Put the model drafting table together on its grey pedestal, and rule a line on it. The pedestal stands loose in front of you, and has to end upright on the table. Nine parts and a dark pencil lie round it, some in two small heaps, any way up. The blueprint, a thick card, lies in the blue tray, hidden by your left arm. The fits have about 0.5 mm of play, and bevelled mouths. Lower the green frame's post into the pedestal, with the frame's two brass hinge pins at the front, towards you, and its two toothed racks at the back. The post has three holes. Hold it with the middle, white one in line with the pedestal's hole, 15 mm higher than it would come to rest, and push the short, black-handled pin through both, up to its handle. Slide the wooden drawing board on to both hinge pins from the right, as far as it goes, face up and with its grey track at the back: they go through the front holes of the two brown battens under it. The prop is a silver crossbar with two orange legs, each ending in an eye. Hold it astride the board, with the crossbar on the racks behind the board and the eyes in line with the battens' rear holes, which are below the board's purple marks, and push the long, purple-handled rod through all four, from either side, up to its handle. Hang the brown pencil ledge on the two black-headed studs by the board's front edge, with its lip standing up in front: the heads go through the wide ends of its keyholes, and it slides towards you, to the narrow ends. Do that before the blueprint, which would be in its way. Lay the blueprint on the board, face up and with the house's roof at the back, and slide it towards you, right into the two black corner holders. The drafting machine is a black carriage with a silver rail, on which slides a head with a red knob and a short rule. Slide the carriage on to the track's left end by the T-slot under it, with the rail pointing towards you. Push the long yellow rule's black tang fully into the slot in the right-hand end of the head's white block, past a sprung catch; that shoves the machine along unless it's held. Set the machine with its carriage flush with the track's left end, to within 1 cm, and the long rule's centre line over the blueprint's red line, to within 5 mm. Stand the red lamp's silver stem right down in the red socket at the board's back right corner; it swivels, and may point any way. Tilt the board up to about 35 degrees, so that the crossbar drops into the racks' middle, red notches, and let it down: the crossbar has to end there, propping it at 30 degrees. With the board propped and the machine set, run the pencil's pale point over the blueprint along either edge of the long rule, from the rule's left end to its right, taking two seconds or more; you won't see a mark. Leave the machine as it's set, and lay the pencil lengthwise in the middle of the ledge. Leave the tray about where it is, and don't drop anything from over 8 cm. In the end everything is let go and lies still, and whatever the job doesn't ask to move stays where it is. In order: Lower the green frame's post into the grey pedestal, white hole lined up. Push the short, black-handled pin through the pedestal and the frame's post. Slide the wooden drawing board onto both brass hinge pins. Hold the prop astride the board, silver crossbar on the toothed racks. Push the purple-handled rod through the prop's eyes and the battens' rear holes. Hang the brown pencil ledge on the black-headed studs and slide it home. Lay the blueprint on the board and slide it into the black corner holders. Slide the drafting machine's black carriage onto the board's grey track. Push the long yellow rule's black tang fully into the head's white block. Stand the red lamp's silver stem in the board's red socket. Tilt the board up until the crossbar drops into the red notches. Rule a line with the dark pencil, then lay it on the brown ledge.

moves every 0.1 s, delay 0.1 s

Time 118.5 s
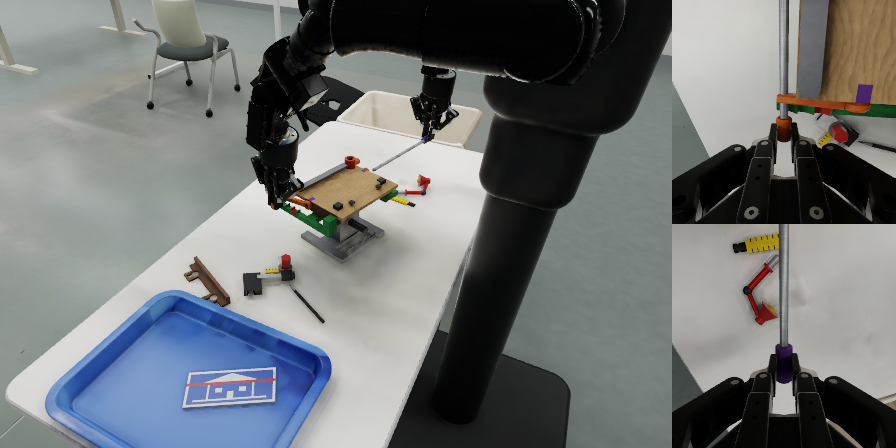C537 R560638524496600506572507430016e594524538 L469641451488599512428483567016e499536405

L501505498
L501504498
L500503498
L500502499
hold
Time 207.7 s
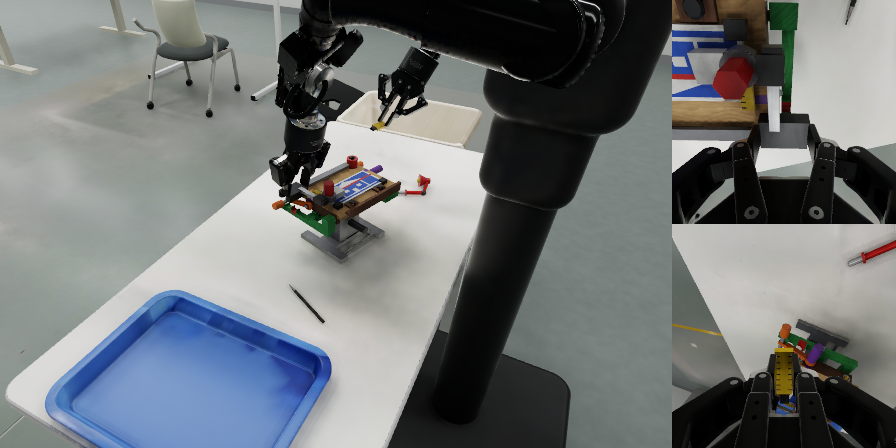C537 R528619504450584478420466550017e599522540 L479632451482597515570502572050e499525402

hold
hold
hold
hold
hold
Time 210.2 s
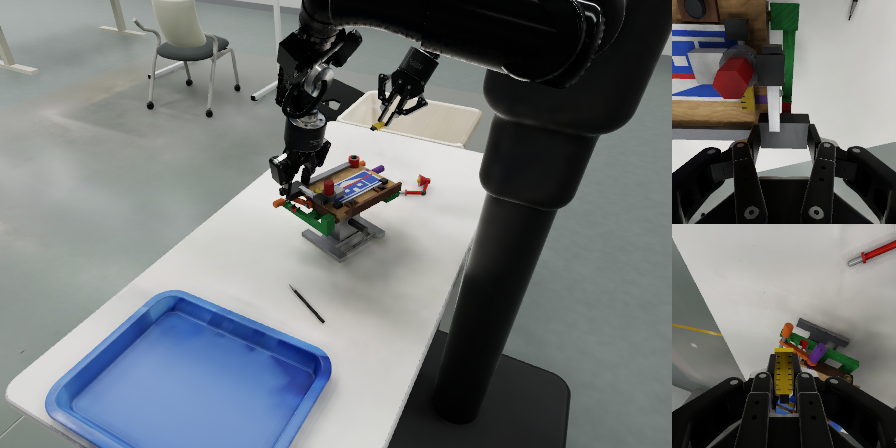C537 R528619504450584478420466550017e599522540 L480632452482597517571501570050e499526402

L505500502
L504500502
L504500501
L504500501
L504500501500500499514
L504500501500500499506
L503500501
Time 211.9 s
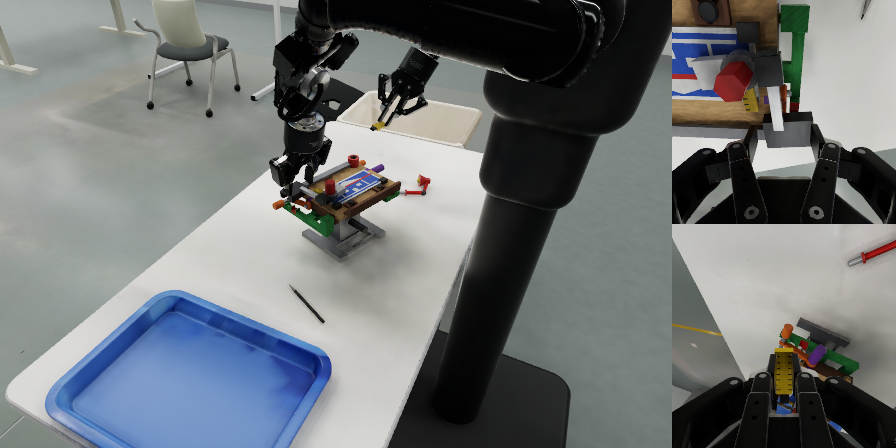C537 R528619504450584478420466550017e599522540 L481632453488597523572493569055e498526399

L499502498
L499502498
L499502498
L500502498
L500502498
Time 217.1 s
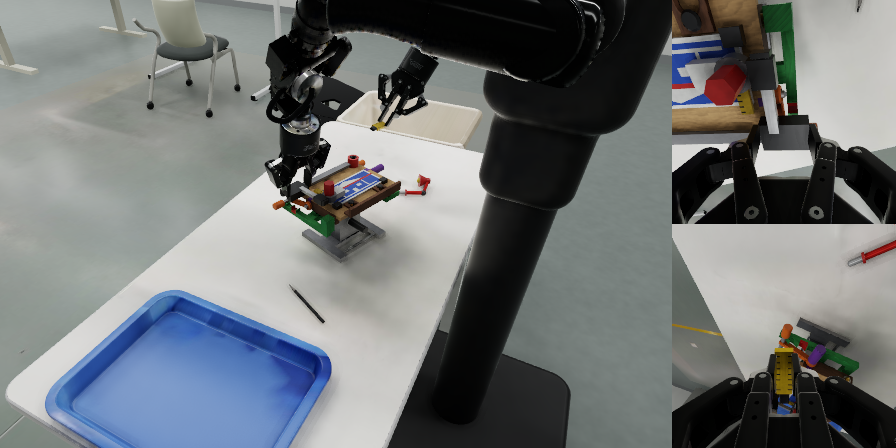C537 R528619504450584478420466550017e599522540 L480632452490597524579493561051e498527399

L501500500
L502500501
L503500502
L503500503
L503500502
L503500502
L503500502
L503500502
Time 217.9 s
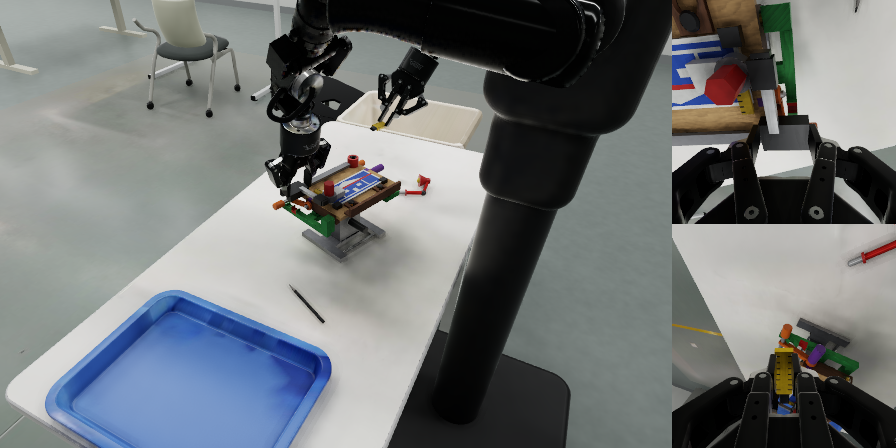C537 R528619504450584478420466550017e599522540 L480632452490597523579494561051e498527399

L503500502
L503500502
L503500502
L503500502
L503500502501499499514
L503500502
L502500503
L500500503501499500492
L500500503501499500491
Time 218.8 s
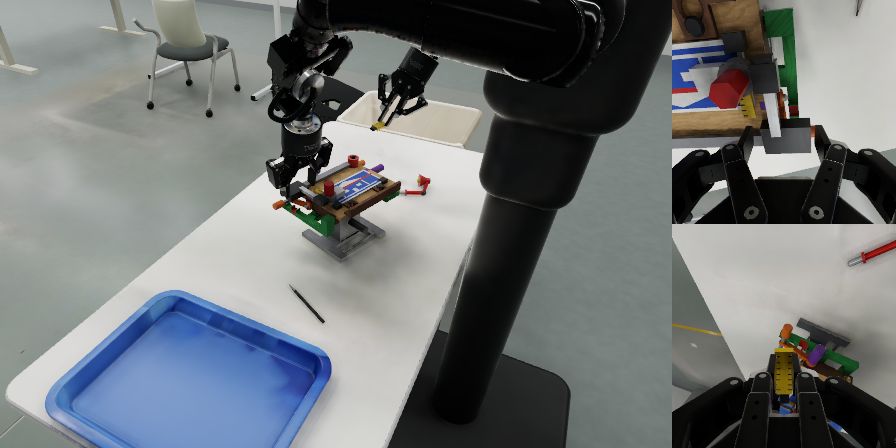C537 R528619504450584478420466550017e599522540 L481633452491597523579493561060e498527399

L500500502501499500494
hold
hold
hold
L499501499503501498500
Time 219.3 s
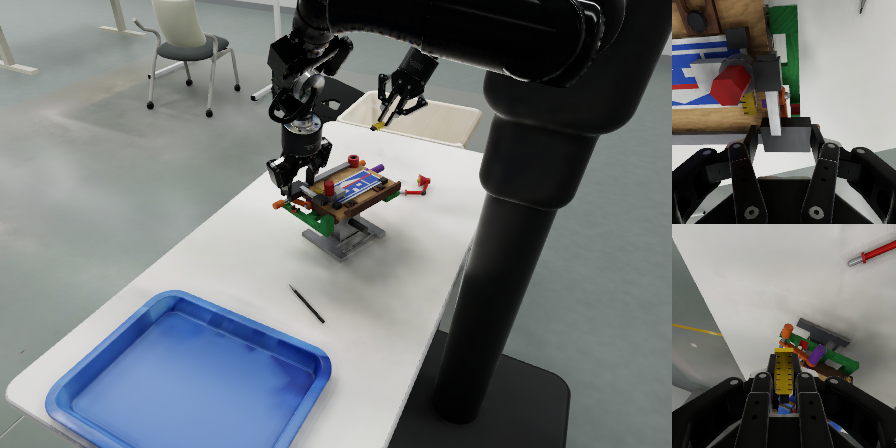C537 R528619504450584478420466550017e599522540 L481633453491597524578492562055e497527398

L498503498506501495500
L497504497507501494500
L497503498506501495500
L496502497504501497500
L497501498503501498500
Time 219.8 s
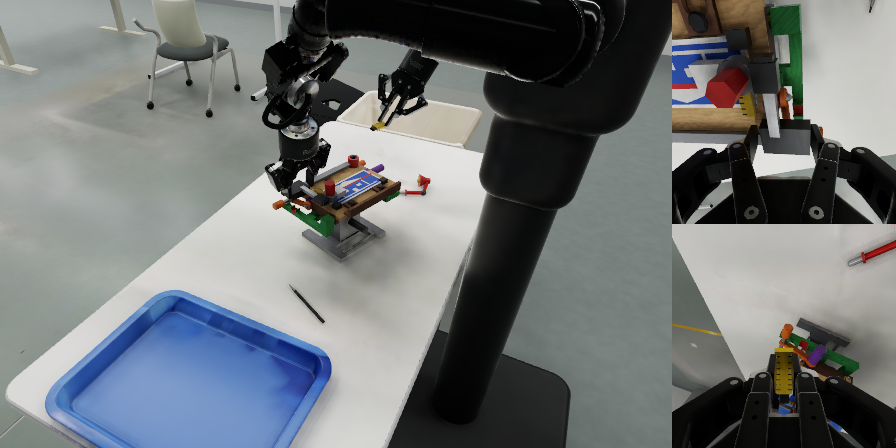C537 R528619504450584478420466550017e599522540 L481633453495596529578485561055e497528396

L497500498
L498500498
L498500498
L498500498
L498500498
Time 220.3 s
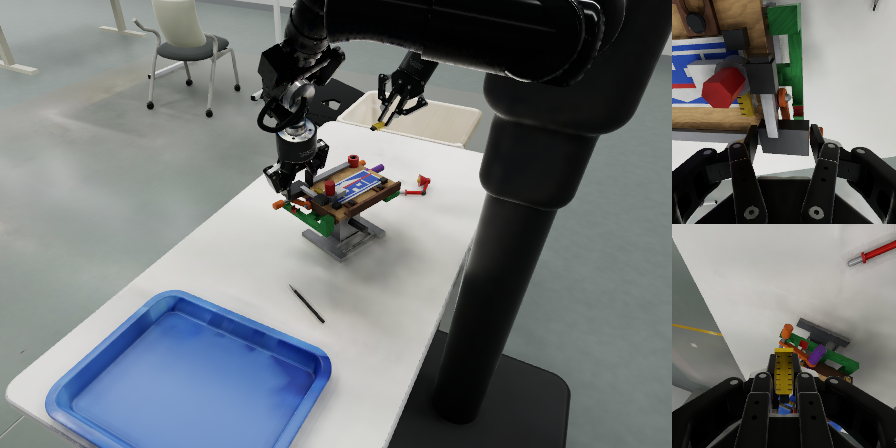C537 R528619504450584478420466550017e599522540 L481633453497595531578483560055e496529395

L499500498
hold
hold
hold
hold
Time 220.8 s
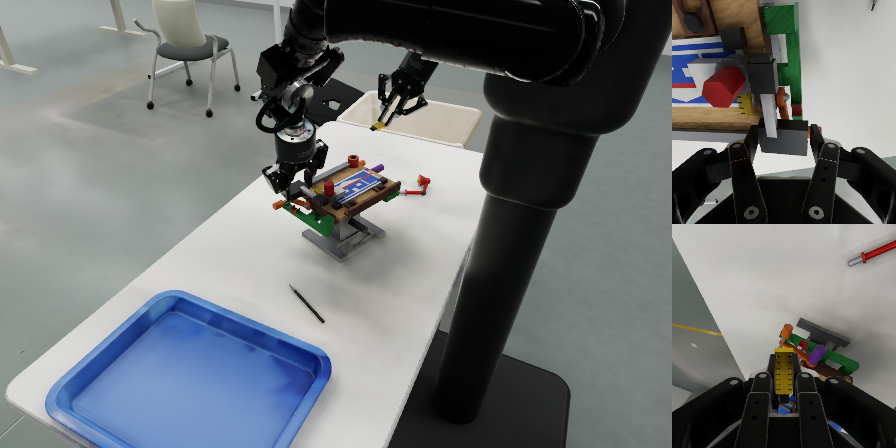C537 R528619504450584478420466550017e599522540 L480634452497595531578483560055e496529395

hold
L502500502
L504500504
L505499506
L506499507
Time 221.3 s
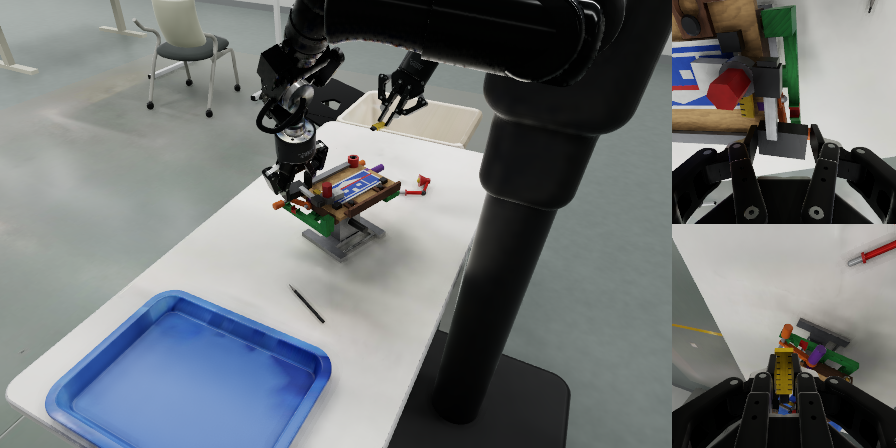C537 R528619504450584478420466550017e599522540 L481634452496595530578484560055e496529395

L506498509
L507498510
L507498511
L508498511
L508498512
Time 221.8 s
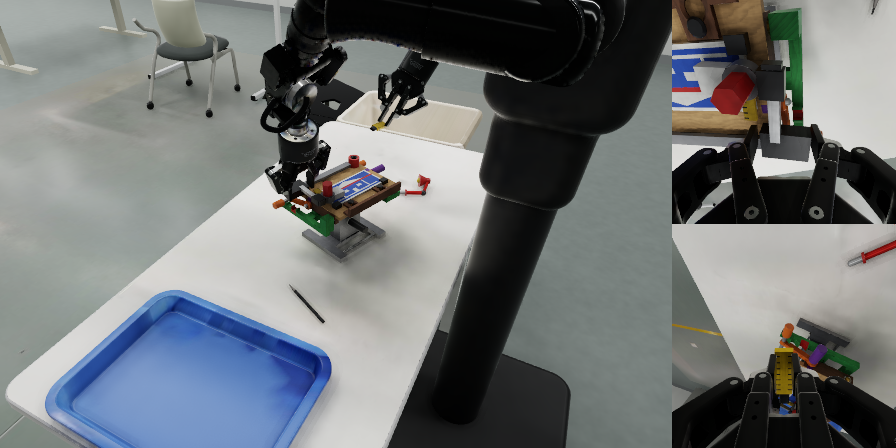C537 R528619504450584478420466550017e599522540 L481634453496596529578485561055e496529396

L509498513
L511497514
L500500500500500500500
L500500500
hold
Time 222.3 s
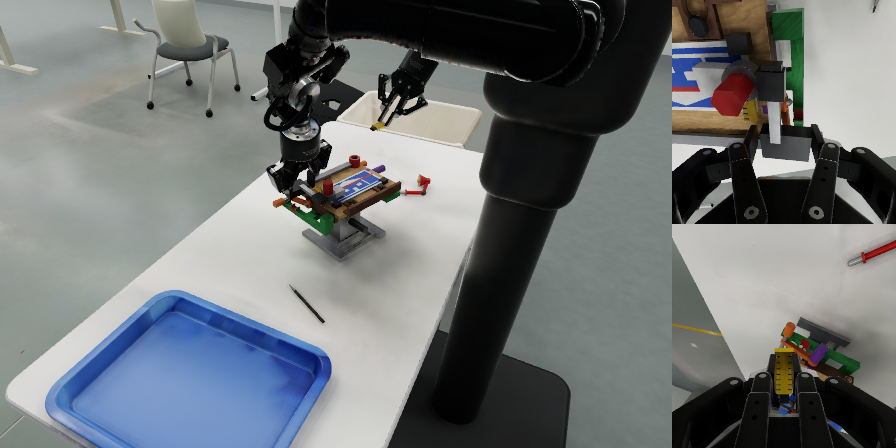C537 R528619504450584478420466550017e599522540 L482634453495596528578486561055e497529397

hold
hold
hold
hold
hold
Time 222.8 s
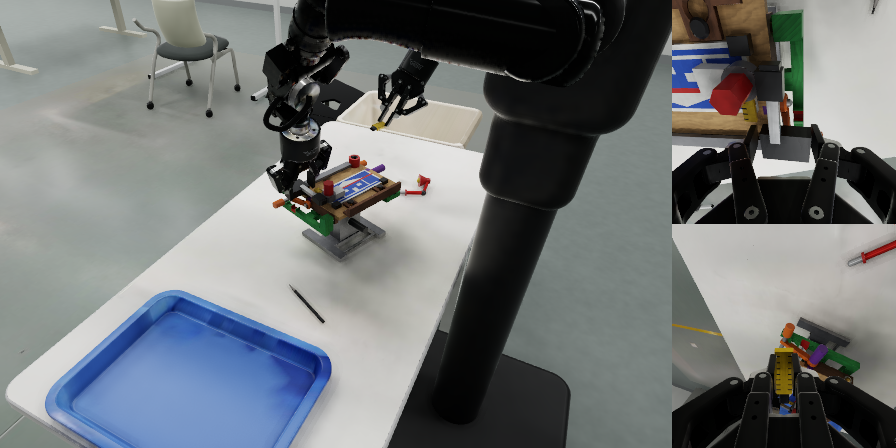C537 R528619504450584478420466550017e599522540 L482634453495596528578486561055e497529397

L499499501501500499500
L498498502502501498500
L498498502502501498500
L499499501
L499499501501500499484
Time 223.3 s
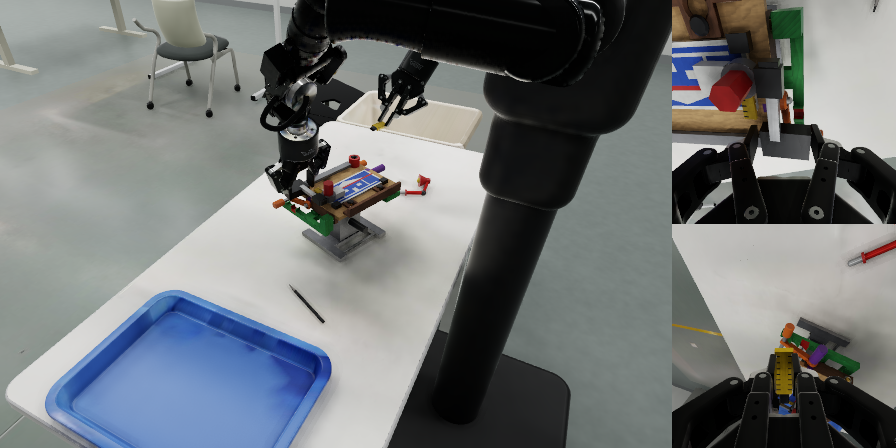C537 R528619504450584478420466550017e599522540 L481634453496595530578484560055e497529396

L500500500501500499484
L500500501501500500488
L500500501501500500489
L500500501500500500489
hold
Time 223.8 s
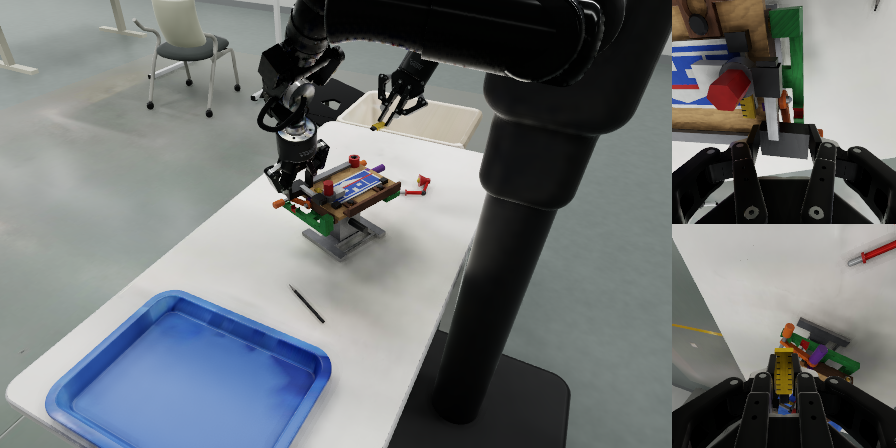C537 R528619504450584478420466550017e599522540 L481634453497595530578483560051e496529396

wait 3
L500499501498499500490
L500499501497497499490
L500499501497497499490
L500499501498498499490
hold
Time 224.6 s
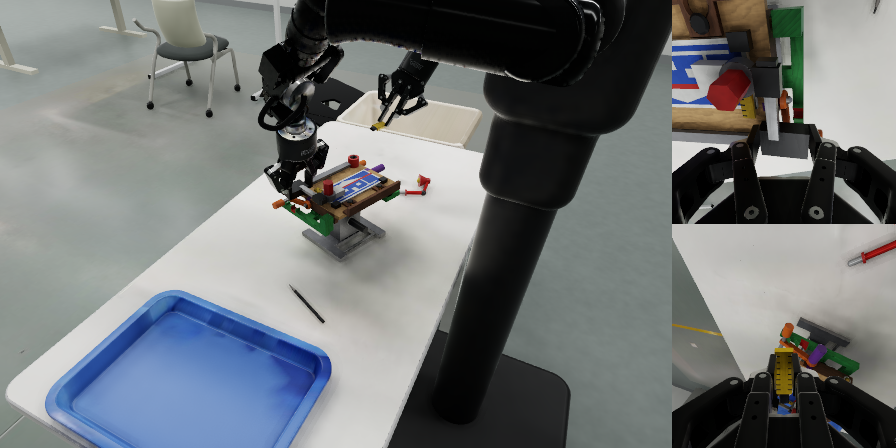C537 R528619504450584478420466550017e599522540 L481634453497596528577484562051e497529397

hold
hold
hold
hold
hold
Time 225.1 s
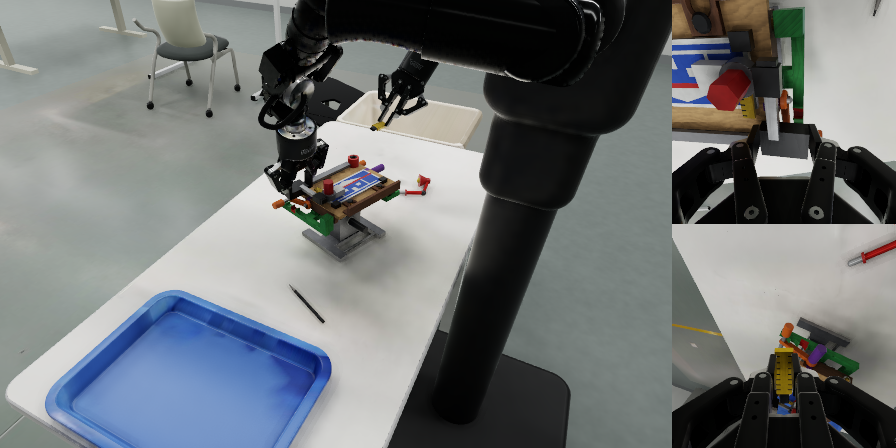C537 R528619504450584478420466550017e599522540 L481634453497596527577484562051e497529397

L500499501500500500514
L500499501500500500505
hold
hold
hold
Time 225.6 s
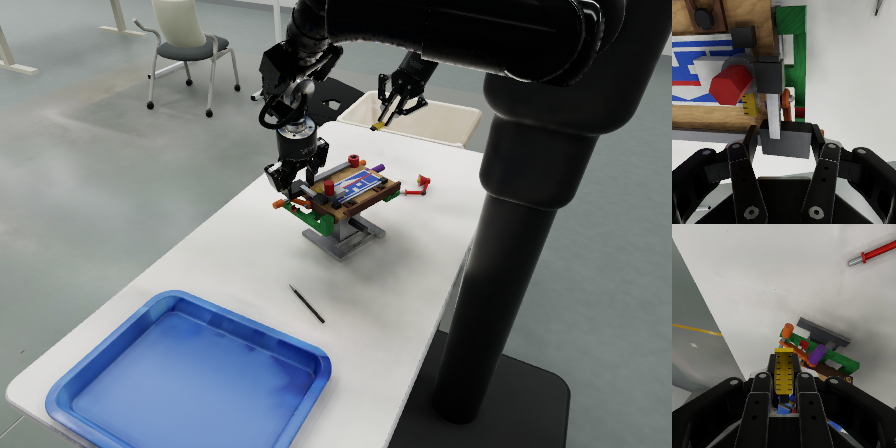C537 R528619504450584478420466550017e599522540 L481634454497596527577484562055e497530397

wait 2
L500502500504501497500
L500504500508501494500
L500504500508501494500
L501505498506500495500
L501504498504500497500
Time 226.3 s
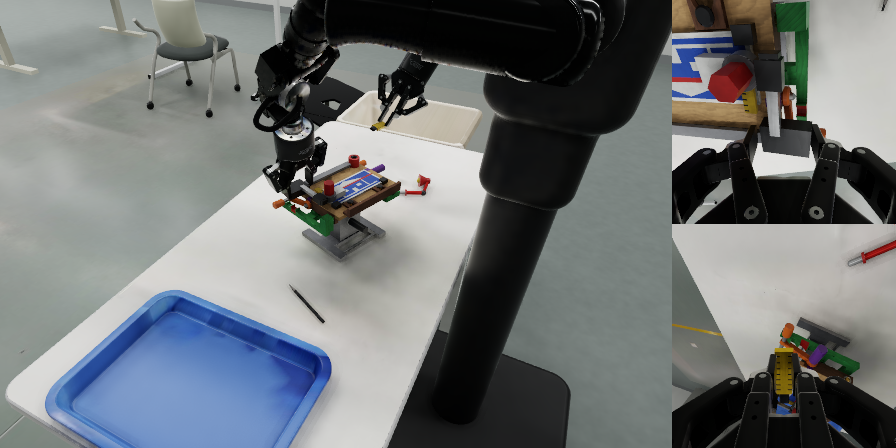C537 R528619504450584478420466550017e599522540 L481634454501595532576478561055e496530396

L501503498502500498500
L501502499
L501502499
hold
hold
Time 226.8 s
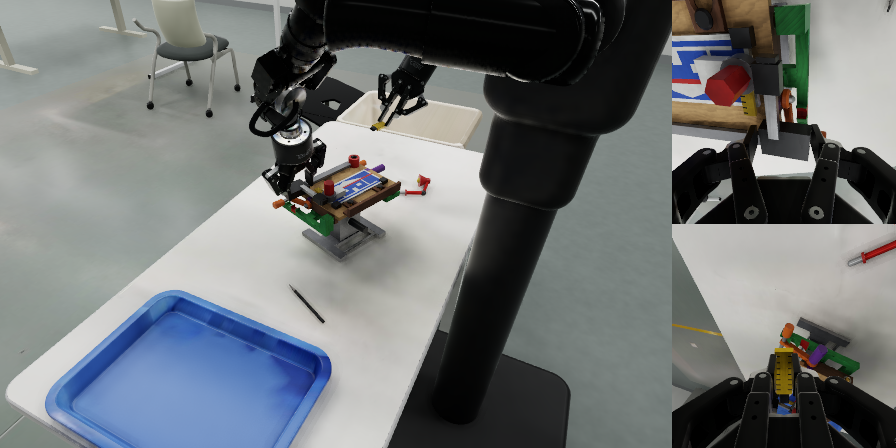C537 R528619504450584478420466550017e599522540 L481634454502594534576476560055e496531395

hold
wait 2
L501500502
L503500503
L505500505
L506499505
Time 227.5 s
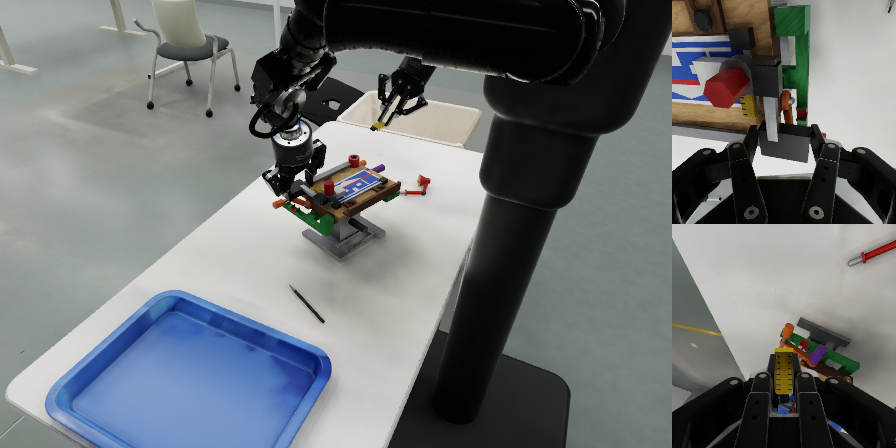C537 R528619504450584478420466550017e599522540 L481635454502594534576476561055e496531395

L507499506
L508499507
L508499508
L507499507
L508498507
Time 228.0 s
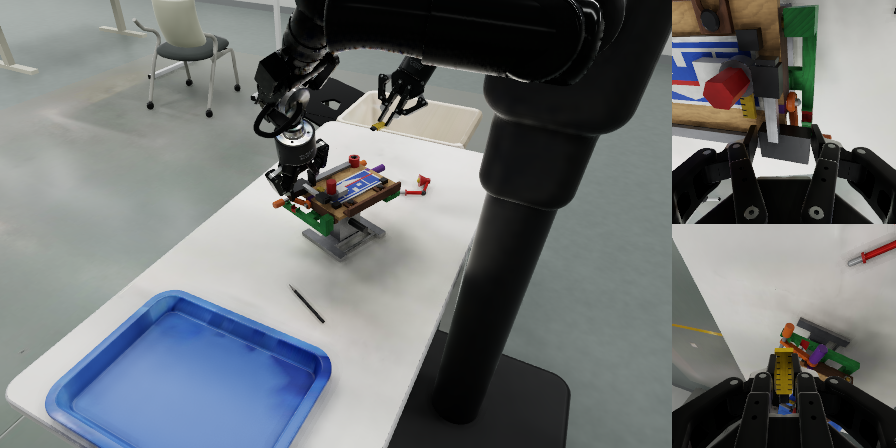C537 R528619504450584478420466550017e599522540 L483635455502594534576476561055e496532396

L508498508
L508498508
L507498508
L508498508
L508498508
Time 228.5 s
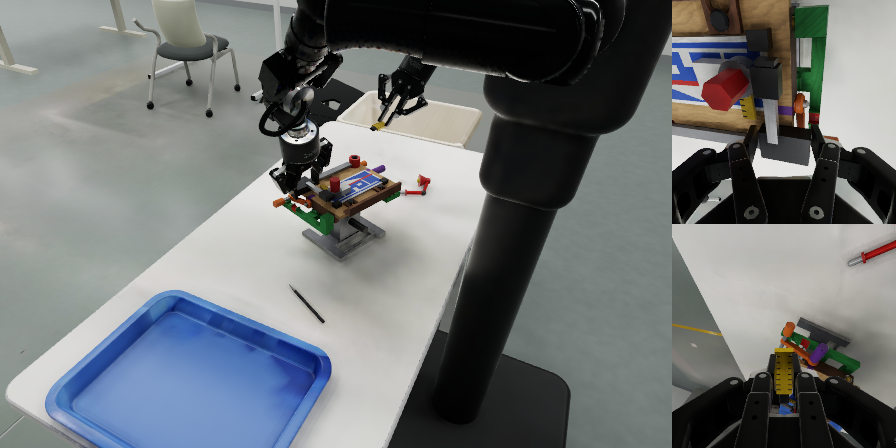C537 R528619504450584478420466550017e599522540 L485635457502594534576476561055e496532397

L508498508
L508498507
L508498508
L508498508
L508498508
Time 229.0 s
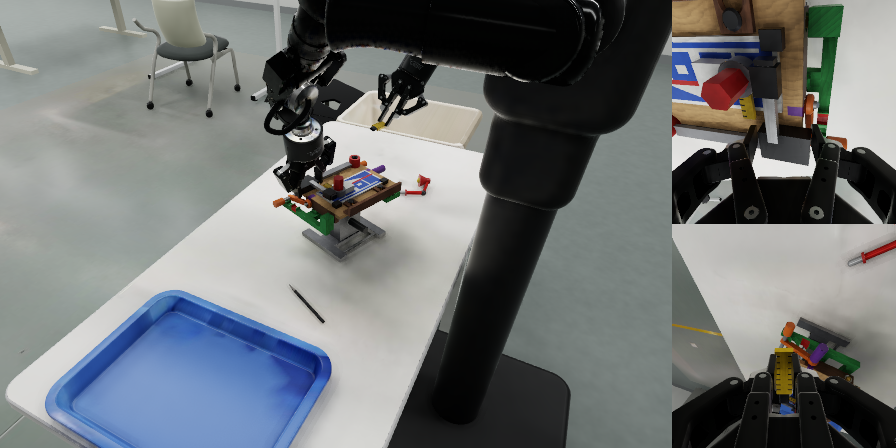C537 R528619504450584478420466550017e599522540 L486635458502594534576476561055e497532397

L507498507e500503500
L506498506e500503500
L505499505
L504500502
L504500501
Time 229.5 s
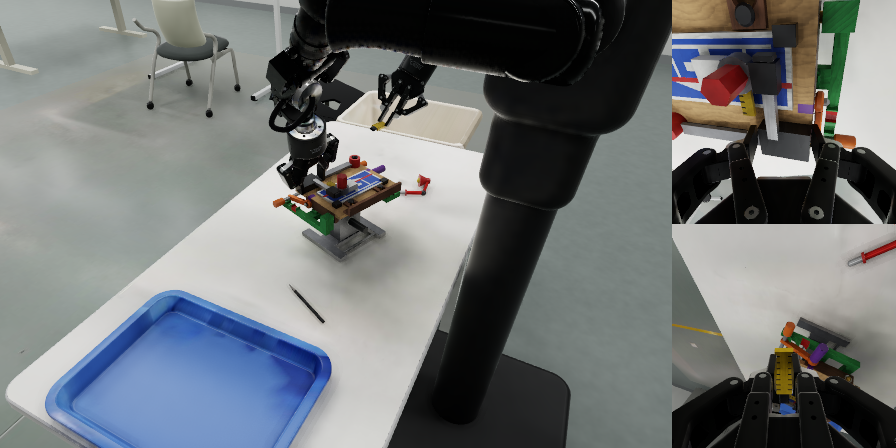C537 R528619504450584478420466550017e599522540 L487634460502594534576477561055e497532398

L504500501
L504500501
L503500501
L503500501
L503500501
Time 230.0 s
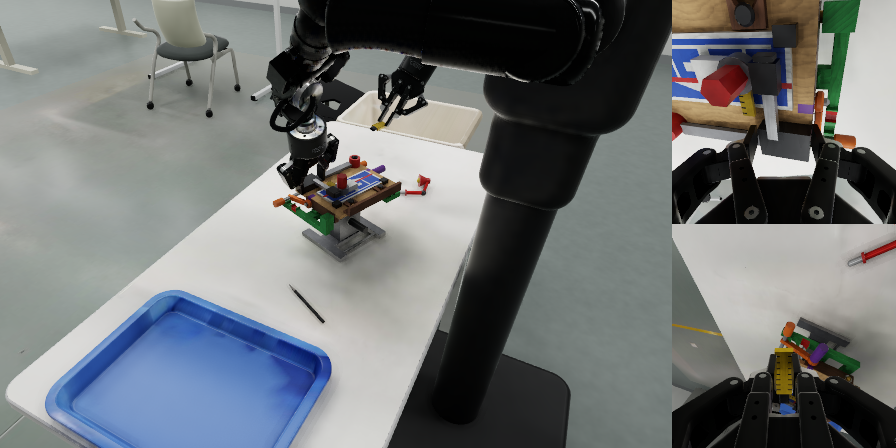C537 R528619504450584478420466550017e599522540 L487634460501594534576477561055e497532398

L503500501
L503500501
L503500501
L501500499
L500500498
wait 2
L499500499501500499483
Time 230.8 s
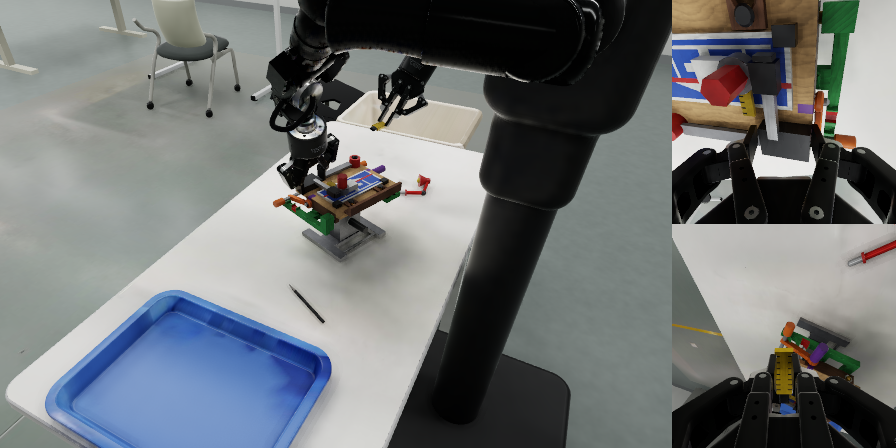C537 R528619504450584478420466550017e599522540 L487634460502594534576477561055e496532397

L499500499501500499483
L500501499501500499487
L500501500500500499487
L500501500500500499487
hold
